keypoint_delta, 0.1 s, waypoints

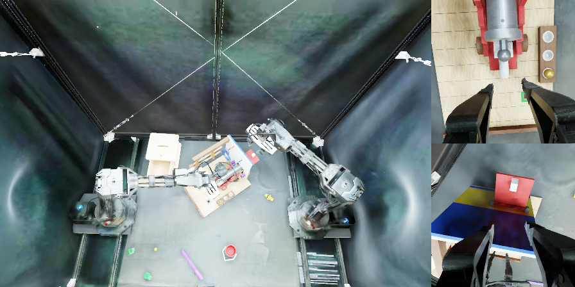R 202 1010 475, -10 99 9, 68 14 -72, 38. L 7 1155 340, 29 94 19, 57 -1 -82, 34. Camera 1248, 2 90 44, 100 -2 0

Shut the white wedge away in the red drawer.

R518536524494504468482496468 L500500499503500498497500506
